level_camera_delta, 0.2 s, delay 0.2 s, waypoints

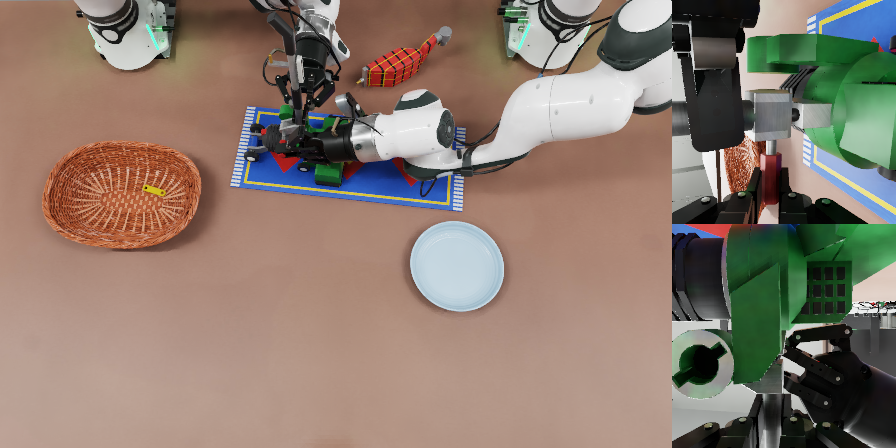R -91 884 554, -14 7 -99, 99 1 -14, 17. L -127 925 497, -89 44 12, 43 90 -5, 15. Camera 1039, -2 94 33, 100 2 0

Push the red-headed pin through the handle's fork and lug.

R502499500502500499483 L498502512501500500485
